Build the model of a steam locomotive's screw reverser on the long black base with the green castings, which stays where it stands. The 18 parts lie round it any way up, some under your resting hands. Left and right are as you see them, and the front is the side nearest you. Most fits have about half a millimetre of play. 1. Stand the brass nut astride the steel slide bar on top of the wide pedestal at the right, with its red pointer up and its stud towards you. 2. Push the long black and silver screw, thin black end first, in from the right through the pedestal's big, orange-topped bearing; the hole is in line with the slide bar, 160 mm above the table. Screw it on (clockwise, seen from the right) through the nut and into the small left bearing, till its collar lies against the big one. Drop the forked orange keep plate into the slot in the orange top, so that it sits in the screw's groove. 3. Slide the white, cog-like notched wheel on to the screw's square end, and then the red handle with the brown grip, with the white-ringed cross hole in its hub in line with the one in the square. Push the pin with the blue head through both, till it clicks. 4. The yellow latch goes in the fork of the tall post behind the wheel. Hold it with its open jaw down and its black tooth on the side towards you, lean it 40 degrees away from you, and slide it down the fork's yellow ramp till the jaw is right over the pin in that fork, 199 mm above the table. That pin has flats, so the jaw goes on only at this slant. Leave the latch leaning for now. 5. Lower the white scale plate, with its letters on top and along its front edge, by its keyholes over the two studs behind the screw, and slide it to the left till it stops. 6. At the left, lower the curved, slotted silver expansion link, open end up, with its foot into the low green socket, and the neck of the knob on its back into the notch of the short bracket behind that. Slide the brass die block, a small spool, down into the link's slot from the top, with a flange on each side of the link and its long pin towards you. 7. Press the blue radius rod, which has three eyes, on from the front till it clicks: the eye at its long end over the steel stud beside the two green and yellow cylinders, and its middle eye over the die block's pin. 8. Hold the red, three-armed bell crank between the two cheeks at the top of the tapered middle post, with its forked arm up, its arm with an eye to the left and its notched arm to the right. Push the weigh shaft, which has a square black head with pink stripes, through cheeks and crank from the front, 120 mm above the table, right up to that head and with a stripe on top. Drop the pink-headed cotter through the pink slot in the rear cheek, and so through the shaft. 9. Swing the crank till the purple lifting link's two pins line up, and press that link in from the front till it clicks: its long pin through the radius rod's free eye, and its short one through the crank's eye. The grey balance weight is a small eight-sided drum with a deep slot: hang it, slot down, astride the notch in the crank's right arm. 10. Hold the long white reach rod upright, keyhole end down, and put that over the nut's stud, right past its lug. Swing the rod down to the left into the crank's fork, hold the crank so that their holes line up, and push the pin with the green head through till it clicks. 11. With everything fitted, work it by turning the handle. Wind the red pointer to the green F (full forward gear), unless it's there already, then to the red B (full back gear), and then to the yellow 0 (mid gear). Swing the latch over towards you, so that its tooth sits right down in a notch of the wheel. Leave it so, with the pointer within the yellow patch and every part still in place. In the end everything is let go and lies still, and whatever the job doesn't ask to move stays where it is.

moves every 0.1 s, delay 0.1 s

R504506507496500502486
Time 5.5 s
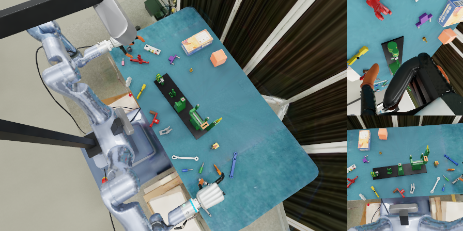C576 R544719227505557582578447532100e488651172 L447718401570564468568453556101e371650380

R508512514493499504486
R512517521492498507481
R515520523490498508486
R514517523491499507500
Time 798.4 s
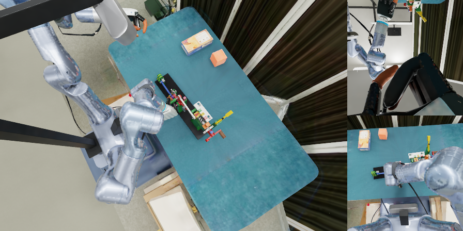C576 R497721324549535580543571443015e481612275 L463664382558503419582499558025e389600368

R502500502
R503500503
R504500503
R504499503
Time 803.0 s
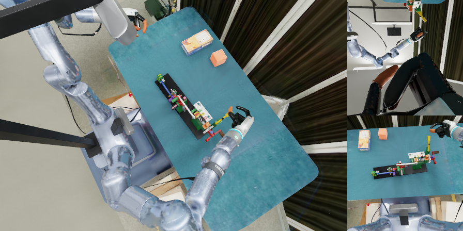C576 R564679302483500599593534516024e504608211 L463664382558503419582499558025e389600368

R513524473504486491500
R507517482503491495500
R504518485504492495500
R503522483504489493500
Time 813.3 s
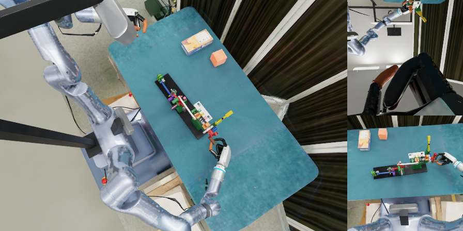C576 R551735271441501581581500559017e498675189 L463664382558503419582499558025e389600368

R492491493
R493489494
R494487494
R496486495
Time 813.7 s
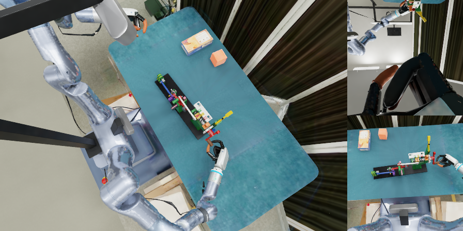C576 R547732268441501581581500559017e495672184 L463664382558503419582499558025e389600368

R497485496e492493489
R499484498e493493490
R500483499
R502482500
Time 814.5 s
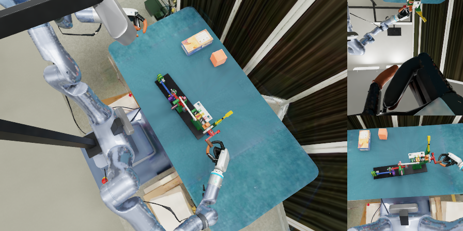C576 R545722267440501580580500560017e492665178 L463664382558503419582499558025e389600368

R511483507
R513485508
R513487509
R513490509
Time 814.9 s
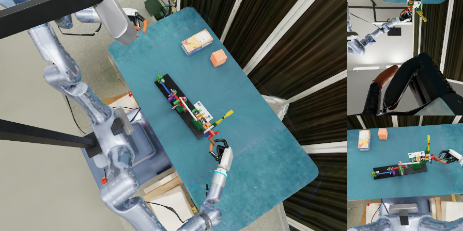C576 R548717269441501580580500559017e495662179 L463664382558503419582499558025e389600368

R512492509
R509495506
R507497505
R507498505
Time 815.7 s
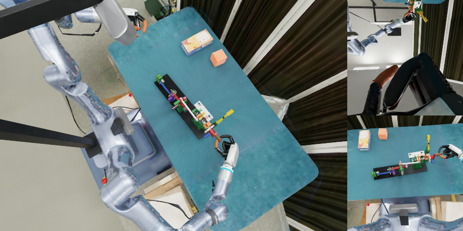C576 R554714273441501581581499559017e499661183 L463664382558503419582499558025e389600368

R504502503
R502502501
hold
hold
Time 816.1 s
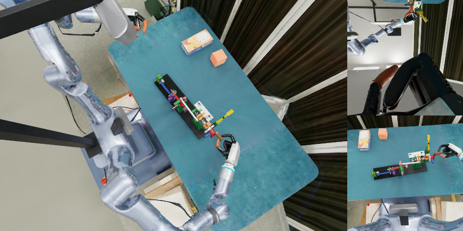C576 R555714274441500581581499559017e500662184 L463664382558503419582499558025e389600368

hold
R502502502
R504503503
R506506505
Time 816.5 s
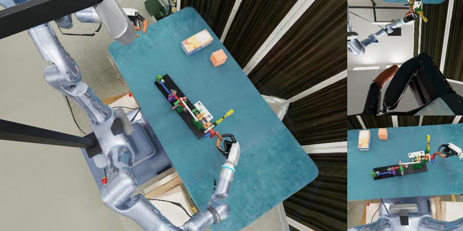C576 R556714275441500581581499559017e501662185 L463664382558503419582499558025e389600368

R508508506
R508511506
R506513505
R504515504
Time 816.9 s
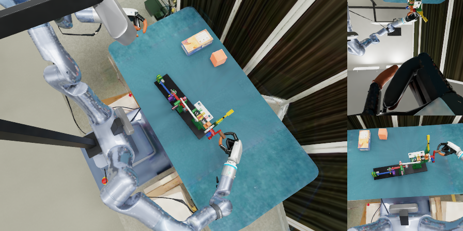C576 R560716277441500581581498559017e503665189 L463664382558503419582499558026e389600368

R503517503
R501519501
R499520500
R497520498
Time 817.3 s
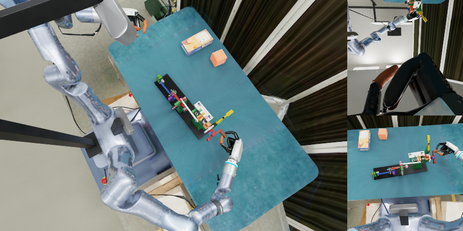C576 R562721279442499581581498558017e505669193 L463664382558503419582499558026e389600368

R496517498
R495515498
R495513498
R494510497
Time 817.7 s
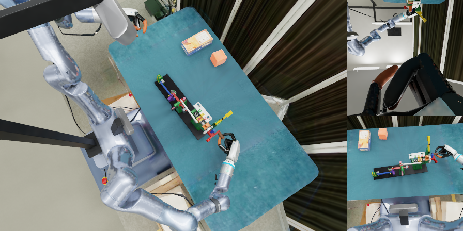C576 R561729278442501581581500558017e504673195 L463664382558503419582499558026e389600368

R493508496
R492507495
R491505494
R491503494
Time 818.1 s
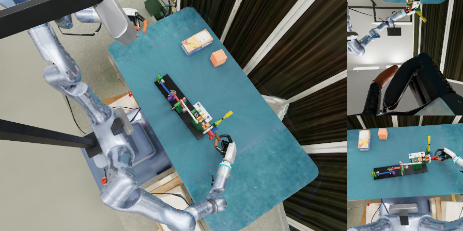C576 R557734275441502581581500559017e502675195 L463664382558503419582499558026e389600368

R490502494
R490499493
R490498493
R490496493
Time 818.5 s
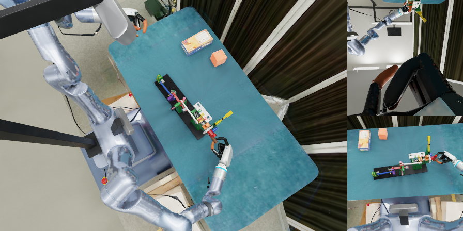C576 R553735272441501581581500559017e499676191 L463664382558503419582499558026e389600368

R490494493
R491492494
R491490494
R492488495
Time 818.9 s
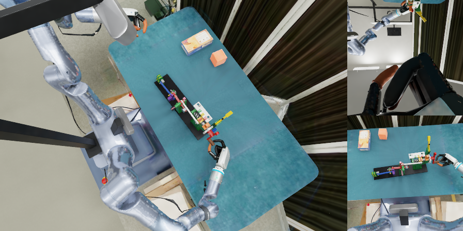C576 R549734269441501581581500559017e496674186 L463664382558503419582499558026e389600368

R493487495
R494485496
R496484497
R498484499
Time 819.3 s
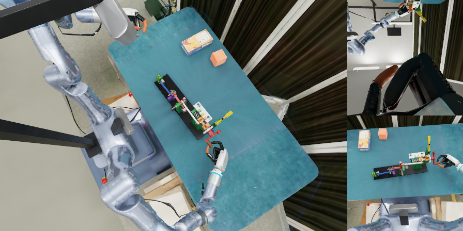C576 R546730267441501581581500559017e493671181 L463664382558503419582499558026e389600368

R499483500
R500481501
R502481502
R504481504
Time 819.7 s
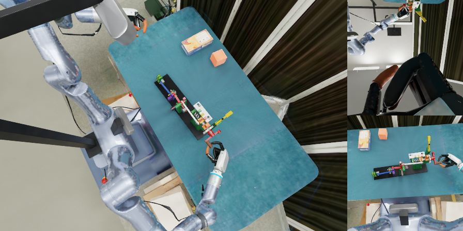C576 R545725266441502581581500559017e492666178 L463664382558503419582499558026e389600368

R506481505
R508482507
R510483508
R511484509
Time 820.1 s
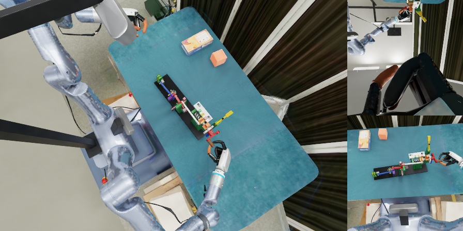C576 R546720267441502581581500559017e493663178 L463664382558503419582499558026e389600368

R511486510
R512489510
R512491510
R508494507
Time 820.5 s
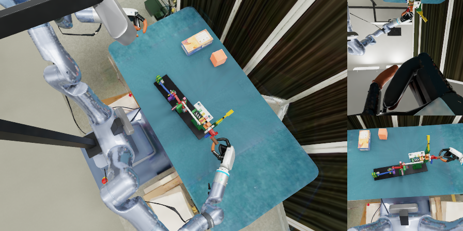C576 R550716270441501581581500559017e496661180 L463664382558503419582499558026e389600368

R506497506e502503503
R506498506
R506498506
R505499505
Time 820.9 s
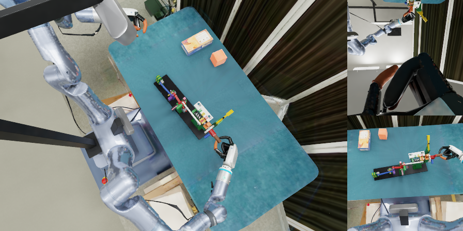C576 R553715272441501581581499559017e498662181 L463664382558503419582499558026e389600368

R505500505
R505501505
R503501504
R501501502
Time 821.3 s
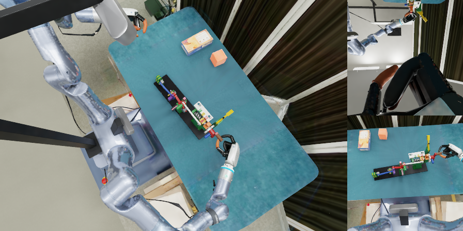C576 R555714274441501581581499559017e499662183 L463664382558503419582499558026e389600368

hold
hold
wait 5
R497500499
R494500497
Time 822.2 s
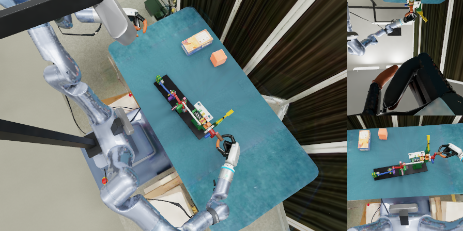C576 R555714274441501581581499559017e499662183 L463664382558503419582499558026e389600368

R491500495
R489500493
R488502493
R489503493
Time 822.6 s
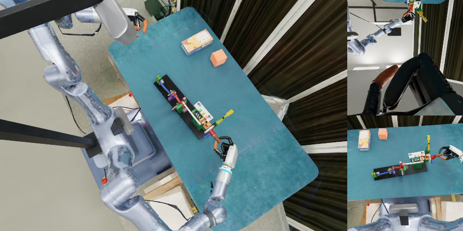C576 R552715271441501581581500559017e497662181 L463664382558503419582499558026e389600368

R489504494
R490505494
R492506496
R493506496
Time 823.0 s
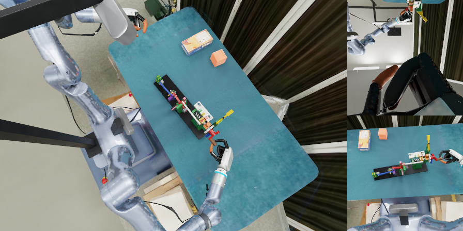C576 R548718268441502581581500559017e493663178 L463664382558503419582499558026e389600368

R493507497
R494509498
R496511499
R496512499
